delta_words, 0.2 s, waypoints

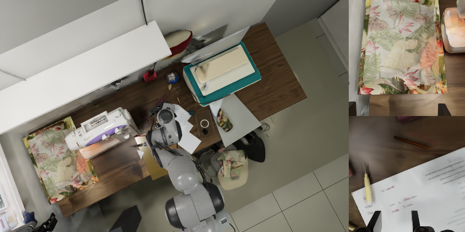R -47 1407 122, -2 100 2, 86 1 52, 36. L -603 1106 -357, -17 90 41, 91 -1 41, 88. Camera 1489, 0 99 11, 100 0 0

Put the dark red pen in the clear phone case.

R left 41 down 6 away 10 tipnear 1 ccw 2 tipright 2 open 1
